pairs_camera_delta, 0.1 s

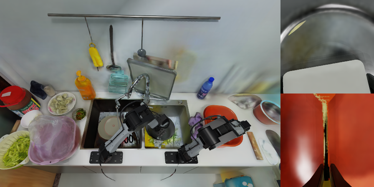R 502 260 981, -2 26 97, 100 6 0, 9. L 144 285 1164, 23 37 90, 61 66 -43, 89. Camera 1178, 2 -56 -83

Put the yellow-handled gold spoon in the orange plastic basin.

R: position x=+0 y=+0 z=+0 grip=-9 | L: position x=+0 y=+0 z=+0 rotation rx=+0.1 ry=+0.1 rz=+0.0 grip=-36
